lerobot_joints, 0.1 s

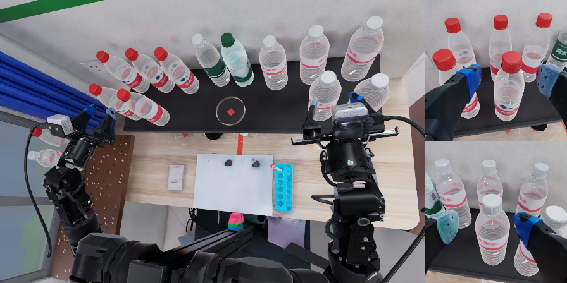R joints -1 43 32 123 56 3 -56, 343 -272 414, 96 11 -24, 11 -99 0, 55. L joints 6 -52 -36 122 -64 -1 53, 340 269 427, 96 -16 -23, -17 -99 -1, 55. Camera 151 -212 897, 20 34 -92, 8 -94 -33
{"right_j1.pos": -1.0, "right_j2.pos": 42.9, "right_j3.pos": 32.4, "right_j4.pos": 123.4, "right_j5.pos": 55.9, "right_j6.pos": 2.5, "right_j7.pos": -56.2, "right_grip.pos": 59, "left_j1.pos": 5.5, "left_j2.pos": -51.6, "left_j3.pos": -35.8, "left_j4.pos": 122.3, "left_j5.pos": -64.3, "left_j6.pos": -1.3, "left_j7.pos": 52.6, "left_grip.pos": 59}

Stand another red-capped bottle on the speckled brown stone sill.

{"right_j1.pos": -1.0, "right_j2.pos": 42.9, "right_j3.pos": 32.4, "right_j4.pos": 123.4, "right_j5.pos": 55.9, "right_j6.pos": 2.5, "right_j7.pos": -56.2, "right_grip.pos": 60, "left_j1.pos": 4.6, "left_j2.pos": -52.5, "left_j3.pos": -32.9, "left_j4.pos": 121.1, "left_j5.pos": -65.9, "left_j6.pos": -2.1, "left_j7.pos": 52.6, "left_grip.pos": 60}
